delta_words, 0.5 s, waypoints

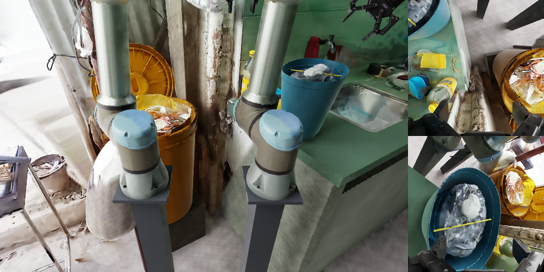R 502 171 882, -57 80 15, -70 -58 41, 87. L 138 132 1024, -5 99 10, -95 -1 -31, 87. Camera 576, 0 56 83, 100 0 0

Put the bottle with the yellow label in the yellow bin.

R right 57 down 27 near 58 tipnear 5 cw 10 tipleft 10 L right 99 down 58 away 94 tipaway 7 ccw 4 tipleft 3
